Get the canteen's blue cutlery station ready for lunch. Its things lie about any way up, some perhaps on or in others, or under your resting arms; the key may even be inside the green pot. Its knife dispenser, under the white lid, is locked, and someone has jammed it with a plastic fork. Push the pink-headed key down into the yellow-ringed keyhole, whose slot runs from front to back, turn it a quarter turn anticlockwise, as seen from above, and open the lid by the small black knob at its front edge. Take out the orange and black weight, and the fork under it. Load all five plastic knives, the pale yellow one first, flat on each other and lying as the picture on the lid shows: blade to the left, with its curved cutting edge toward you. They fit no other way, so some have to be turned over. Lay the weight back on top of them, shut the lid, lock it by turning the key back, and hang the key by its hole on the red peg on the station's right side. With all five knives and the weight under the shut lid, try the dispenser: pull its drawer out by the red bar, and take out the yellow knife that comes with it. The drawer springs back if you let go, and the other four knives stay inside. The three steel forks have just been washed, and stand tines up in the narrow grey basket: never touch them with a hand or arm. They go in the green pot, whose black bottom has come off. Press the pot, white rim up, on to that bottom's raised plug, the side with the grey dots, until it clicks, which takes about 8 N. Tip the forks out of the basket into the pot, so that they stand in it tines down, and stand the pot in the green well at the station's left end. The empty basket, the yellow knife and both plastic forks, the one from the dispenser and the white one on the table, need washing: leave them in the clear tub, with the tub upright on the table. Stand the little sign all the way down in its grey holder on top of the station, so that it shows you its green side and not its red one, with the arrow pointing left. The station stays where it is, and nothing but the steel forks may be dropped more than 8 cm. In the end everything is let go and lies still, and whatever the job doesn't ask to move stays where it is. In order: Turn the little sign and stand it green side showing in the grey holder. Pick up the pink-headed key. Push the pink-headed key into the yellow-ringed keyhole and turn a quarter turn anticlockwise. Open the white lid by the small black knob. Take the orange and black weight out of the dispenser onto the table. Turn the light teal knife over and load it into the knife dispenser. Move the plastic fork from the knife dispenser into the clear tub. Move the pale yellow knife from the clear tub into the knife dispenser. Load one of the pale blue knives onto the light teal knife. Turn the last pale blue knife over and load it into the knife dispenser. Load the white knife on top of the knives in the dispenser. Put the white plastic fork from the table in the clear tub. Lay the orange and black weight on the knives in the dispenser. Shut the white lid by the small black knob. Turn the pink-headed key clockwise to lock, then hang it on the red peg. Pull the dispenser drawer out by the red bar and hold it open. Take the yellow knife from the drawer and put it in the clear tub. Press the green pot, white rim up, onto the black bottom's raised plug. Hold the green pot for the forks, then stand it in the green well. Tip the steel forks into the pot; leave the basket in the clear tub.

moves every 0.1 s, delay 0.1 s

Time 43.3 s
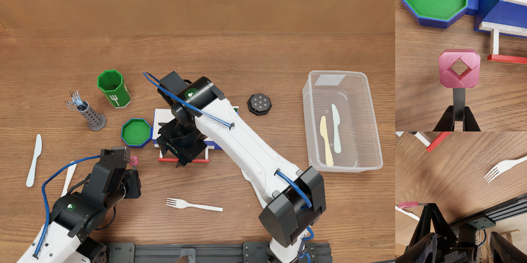C570 R481672293461587469573509432045 L456697288521584550597476498008

R462500499484511506500 L505488498511519500500
R468504496487509505500 L505488499511519500500
R474506495490507504500 L505488498511518500500
R480507494492505502500 L505488498510517500500
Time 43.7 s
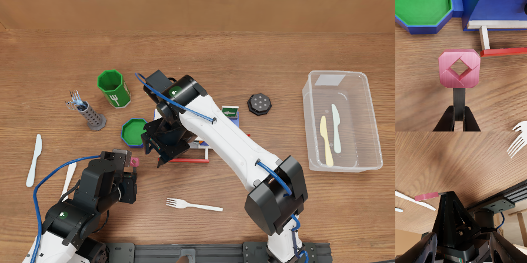C570 R470673293453580463566505425045 L455696287529580552596478481008

R485509493492504501500 L506488499509515500500
R491509495493503500500 L506489500508511500500
R496508496494502499500 L505488499510515500500
R499508497495501498500 L504487498513519500500
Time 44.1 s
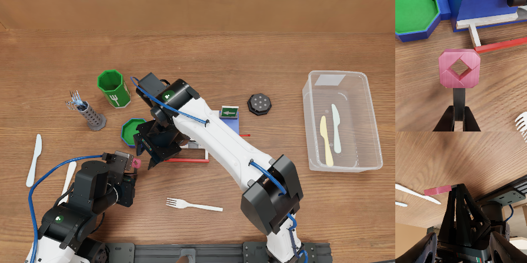C570 R465673292449577462563504423045 L456695286535578552593480469008

R499508497496501499500 L504486497515524500500
R499506497497501499500 L507485495516528500500
R500505497497501499500 L509485494517530500500
R500506497497500499500 L510485493517531500500
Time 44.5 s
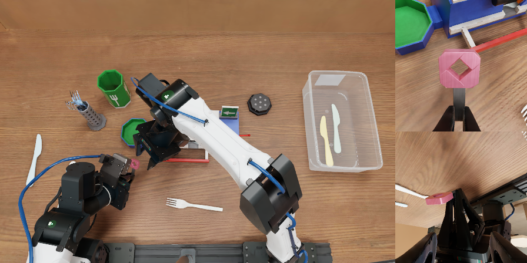C570 R465674292449577461563502422045 L454694286543573553586485451008

R501506497 L511485492517532500500
R501506498 L511485492518532500500
R501504499 L511486494514525500500
L511485496512518499500
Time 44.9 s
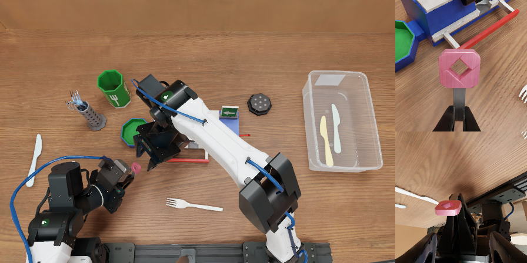C570 R465675292449576460563500422045 L454693284555568549571492430008

L509485498509511499500
L506486500507506498500
L505487501506504498500
L504487501505503498500
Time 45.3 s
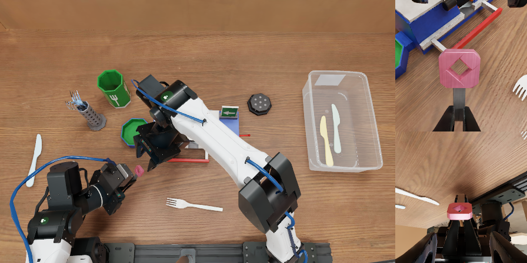C570 R465675292450576459563500422045 L456693283560565546564496423008

L503489501504502499500
L502490502503501499500
L501491503503500500500
L500493503
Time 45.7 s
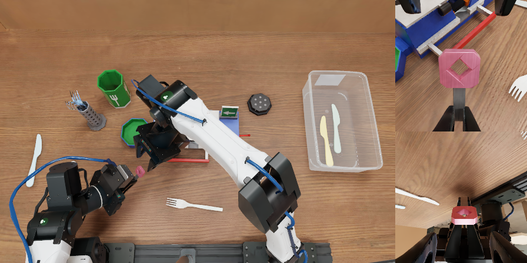C570 R465675292450576459563500422045 L457691283562564546562497422008

L500496502
hold
hold
hold
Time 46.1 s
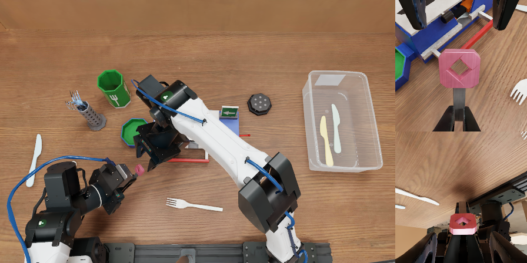C570 R465675292450576459563500422045 L457689284562563548562499422008

hold
R496503497501500499500
R493507494502500498500
R491508493502500498500
R494506495502501497500
R496505498502502498500
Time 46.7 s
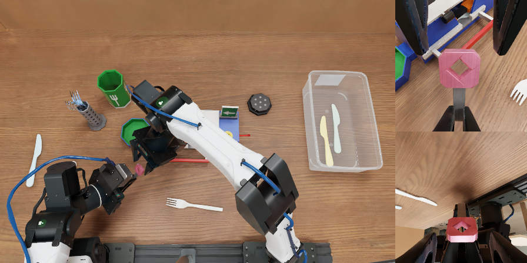C570 R462677289450577459564501423045 L457689284562563548563498422008

R497506499502502498500
R498506498501502498500
R497504498
R497504498
